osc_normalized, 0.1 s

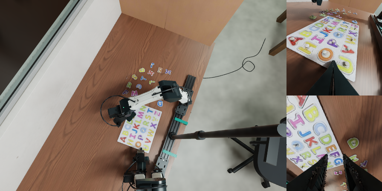R 326 -4 83, 6 5 -100, 94 -33 4, 37. L 155 165 19, 34 -81 -47, -89 -44 13, 0. Camera 166 119 1115, 11 -27 -96, -92 -39 0

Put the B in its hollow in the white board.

[0.009, -0.046, 0.001, -0.003, 0.002, -0.023, 0.20, 0.000, 0.000, 0.000, 0.000, 0.000, 0.000, 1.00]
